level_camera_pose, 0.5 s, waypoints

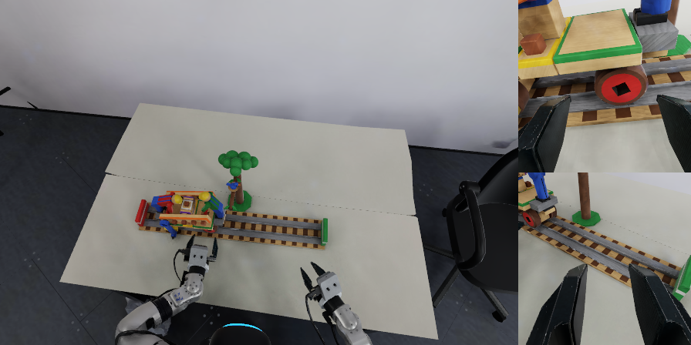R 150 908 207, -46 27 85, 88 0 48, 30. L -162 1019 325, 8 23 97, 99 13 -12, 64. Camera 1073, 1 87 49, 100 -1 0
R537727302454527585588500548030 L459755331508523597599513488064

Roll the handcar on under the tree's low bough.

R538727302455527585588500547030 L450749321505518598586550486058
